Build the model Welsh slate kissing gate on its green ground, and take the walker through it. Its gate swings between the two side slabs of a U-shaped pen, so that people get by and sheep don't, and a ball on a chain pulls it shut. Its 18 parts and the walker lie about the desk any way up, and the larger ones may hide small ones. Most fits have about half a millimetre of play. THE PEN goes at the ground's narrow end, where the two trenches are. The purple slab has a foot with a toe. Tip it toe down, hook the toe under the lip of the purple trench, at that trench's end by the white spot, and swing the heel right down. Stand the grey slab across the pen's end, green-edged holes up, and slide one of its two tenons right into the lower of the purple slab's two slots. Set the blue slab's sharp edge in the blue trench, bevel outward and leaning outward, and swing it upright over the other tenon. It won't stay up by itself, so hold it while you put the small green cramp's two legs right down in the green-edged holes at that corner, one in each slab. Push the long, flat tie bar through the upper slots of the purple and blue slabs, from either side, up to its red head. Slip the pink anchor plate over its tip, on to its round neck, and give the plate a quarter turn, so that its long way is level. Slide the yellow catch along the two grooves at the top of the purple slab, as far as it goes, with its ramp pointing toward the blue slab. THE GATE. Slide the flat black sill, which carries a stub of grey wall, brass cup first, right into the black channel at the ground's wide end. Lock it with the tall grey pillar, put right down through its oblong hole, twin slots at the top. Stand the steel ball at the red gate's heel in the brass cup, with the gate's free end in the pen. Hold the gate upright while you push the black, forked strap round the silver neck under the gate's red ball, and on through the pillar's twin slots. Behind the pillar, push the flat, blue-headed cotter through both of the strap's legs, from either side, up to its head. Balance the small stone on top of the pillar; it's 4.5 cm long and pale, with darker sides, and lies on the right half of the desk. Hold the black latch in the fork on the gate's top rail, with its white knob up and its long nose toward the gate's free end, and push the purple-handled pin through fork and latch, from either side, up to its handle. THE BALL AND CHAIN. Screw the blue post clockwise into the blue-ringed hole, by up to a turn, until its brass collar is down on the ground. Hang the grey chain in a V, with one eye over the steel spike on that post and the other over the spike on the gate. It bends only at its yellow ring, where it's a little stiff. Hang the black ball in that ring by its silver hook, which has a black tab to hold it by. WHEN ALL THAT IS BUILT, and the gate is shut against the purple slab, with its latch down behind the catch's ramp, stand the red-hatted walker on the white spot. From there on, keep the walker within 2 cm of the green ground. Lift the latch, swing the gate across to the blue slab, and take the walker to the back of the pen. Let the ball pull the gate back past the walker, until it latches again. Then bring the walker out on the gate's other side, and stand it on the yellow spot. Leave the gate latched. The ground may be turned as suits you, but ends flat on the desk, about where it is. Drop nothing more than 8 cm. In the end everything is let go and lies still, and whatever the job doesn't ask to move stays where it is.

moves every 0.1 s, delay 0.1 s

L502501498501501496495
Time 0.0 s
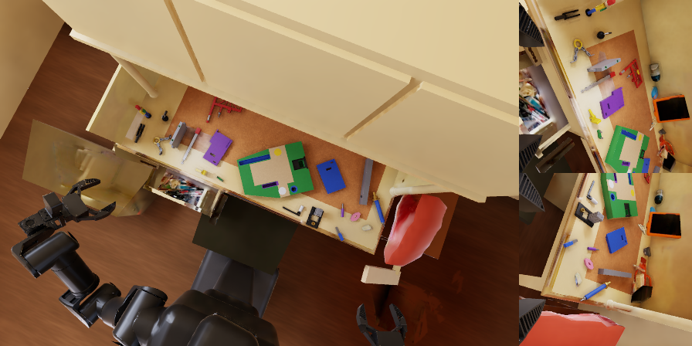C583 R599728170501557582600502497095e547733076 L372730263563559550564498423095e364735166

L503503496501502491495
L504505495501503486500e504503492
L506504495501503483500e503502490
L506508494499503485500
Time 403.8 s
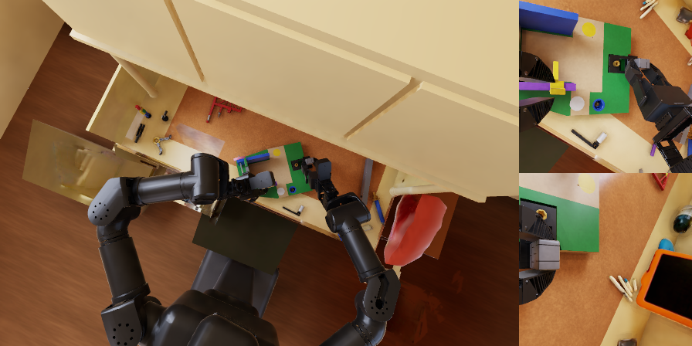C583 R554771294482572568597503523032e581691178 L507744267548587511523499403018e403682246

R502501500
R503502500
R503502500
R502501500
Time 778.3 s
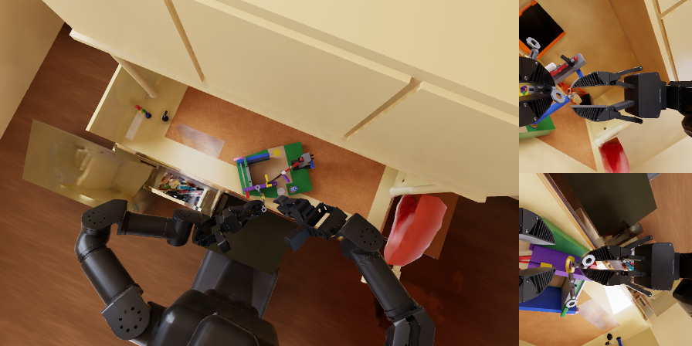C583 R518738250441576525459445573028e591669162 L506740249589497545539557427009e374705229

R499502501 L503503499500499497491
R500502501501499500500 L503502498
Re501506500 L503503499499500498491
L502502500
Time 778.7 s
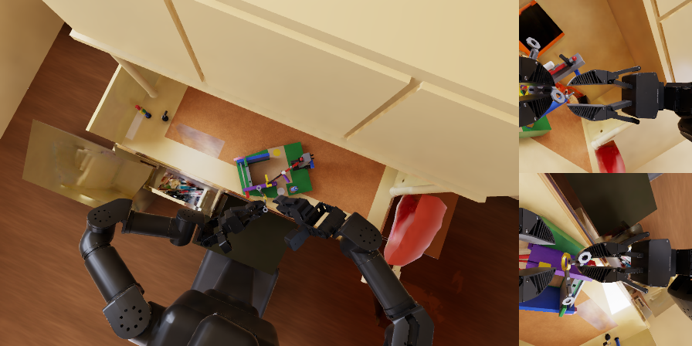C583 R517739250440576524458444571028e590669163 L507740249589494546542555428009e376707230

L501503499
L502502499500500499491
L502503499
L502503499500499499491
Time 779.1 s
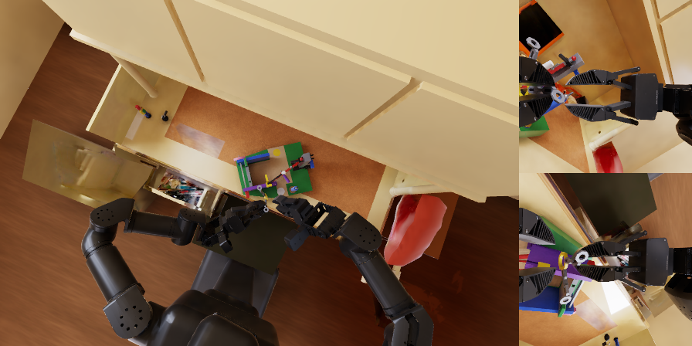C583 R517739250440576524458444571028e591670163 L508741249588492546543554428009e377708231

L502503499500499498491
L502504499
L502504500
L502502499499500499491
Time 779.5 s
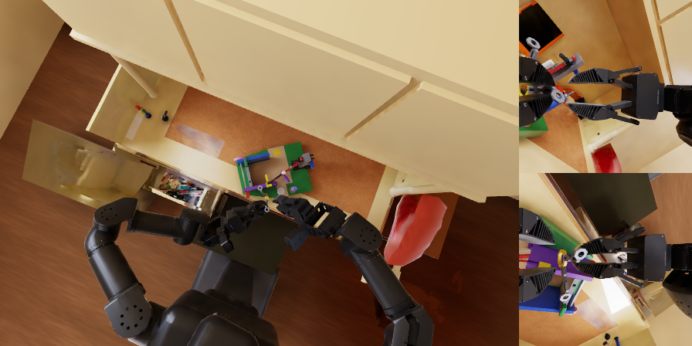C583 R517739250440576525458444571028e591670163 L508742249588491547544554428009e379709231

L502502499
L501503499
L501502500
hold
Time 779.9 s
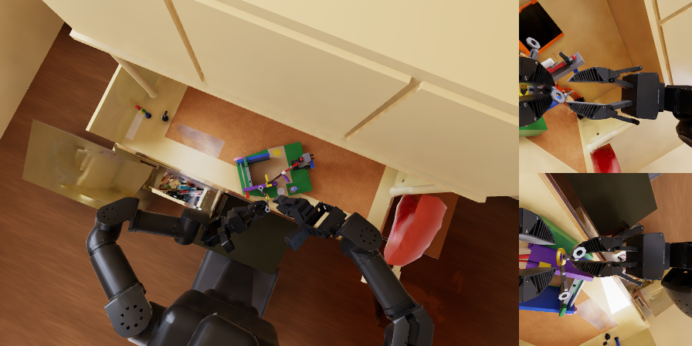C583 R517739250440576525458444571028e591670163 L509742249588490547545553428009e380710231

hold
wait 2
R497503501
R495506502
R493507502
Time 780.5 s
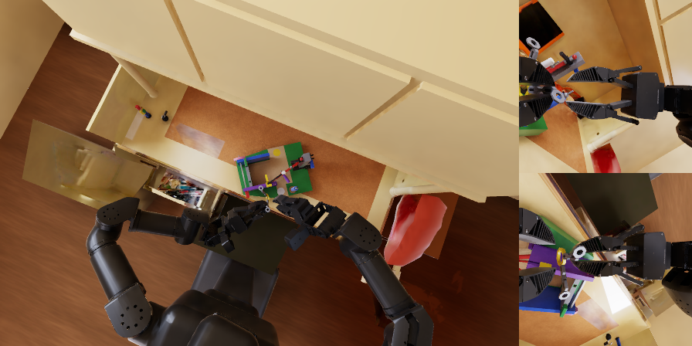C583 R517739250440576525458444571028e591671163 L509742249588490547545553428009e380710231

R493506502500501500500
R494506502
R493506500
R495504499
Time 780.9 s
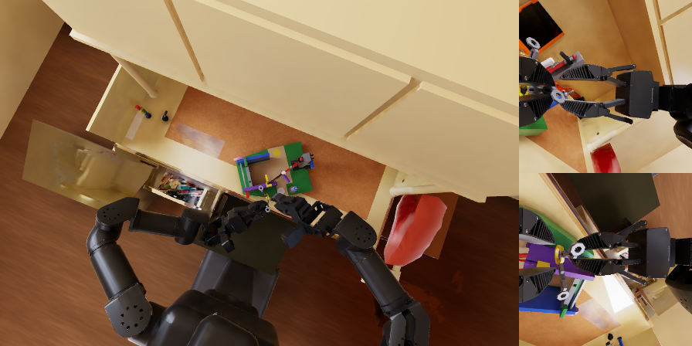C583 R515742252441576526459444572028e590671165 L509742249588490547545553428009e380710231

R496503500
R496504500500501500500
R495505500
R494504499
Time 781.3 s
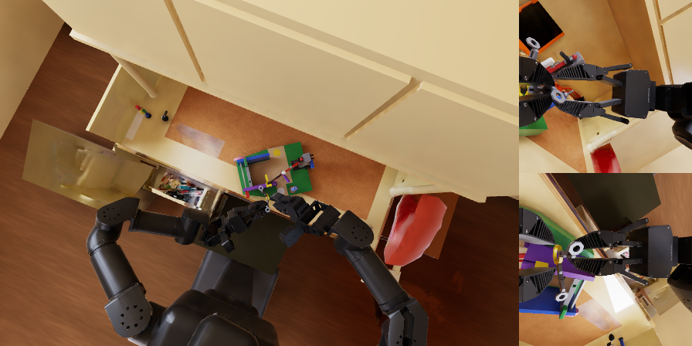C583 R515743252441576527460444572028e590672165 L509742249588490547545553428009e380710231

R495504499
R496503500
R496503500
R496503500
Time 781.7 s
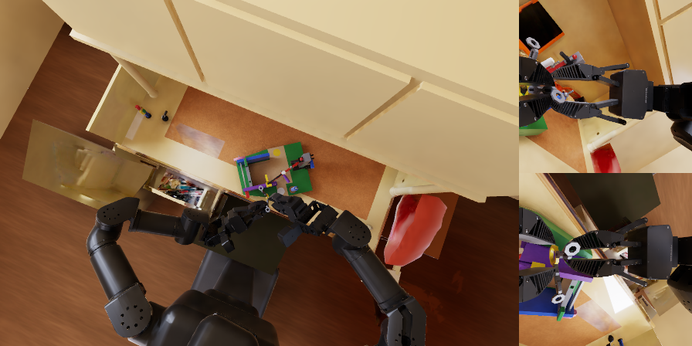C583 R513744252441576526460444572028e589672166 L509742249588490547545553428009e380710231

R497503500
R497503500
R497503500
R497503500
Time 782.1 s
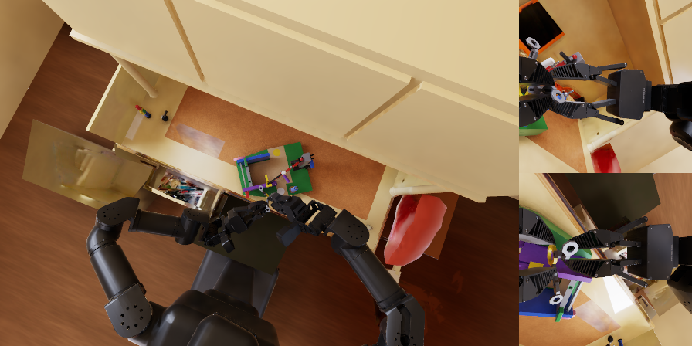C583 R513745253441576526460444572028e589672167 L509742249588490547545553428009e380710231

R497503500
R497503500
R497502501
R497502501
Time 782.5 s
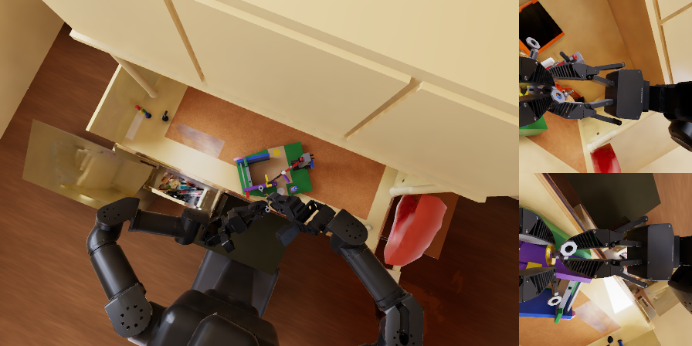C583 R512746253441576526460444572028e589673167 L509742249588490547545553428009e380710231

R497503500
R498502500500500501472
R498501499500500500472
R498500499500500500481
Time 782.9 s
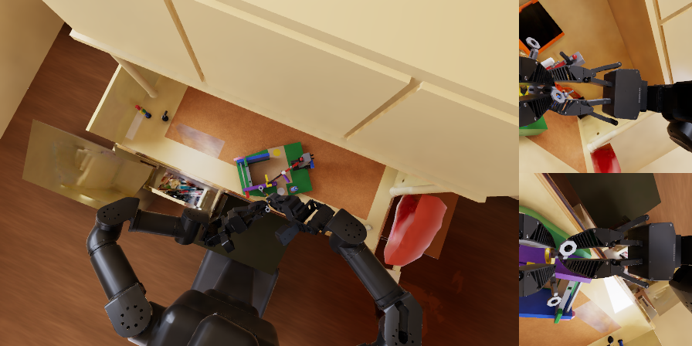C583 R512747253441576527460444572014e588673168 L509742249588490547545553428009e380710231

R498499500501500500492
R498499500501499500492
R498499499500499500492
hold
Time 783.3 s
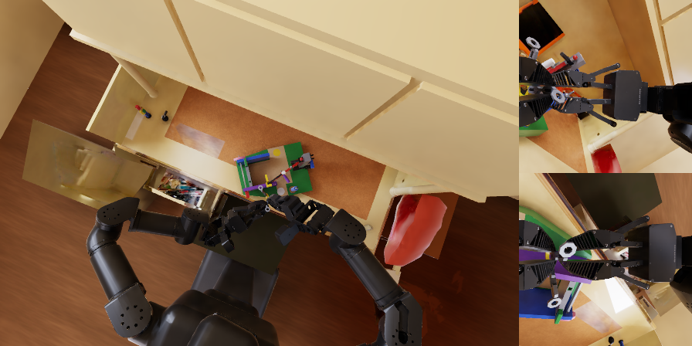C583 R512747253441576527460444572009e588673168 L509742249588490547545553428009e380710231

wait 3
L500500499500500499514
L500500499500500499514
L500500500500500500511
R502500501
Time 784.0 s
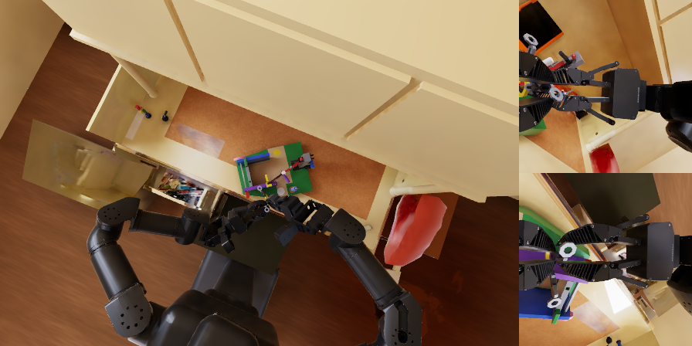C583 R511746253441576526459444572009e588673168 L509742248588490547545552427019e380710231

R502501501
R502501501
hold
L496500499
L492501496
L491502494
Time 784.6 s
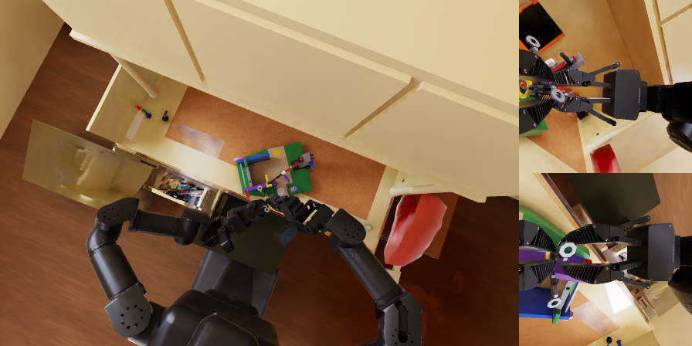C583 R511746253441576526460444572009e588673168 L508742249588490547545553428021e379710231

L495502496
L496502496
L494501496
L493502495
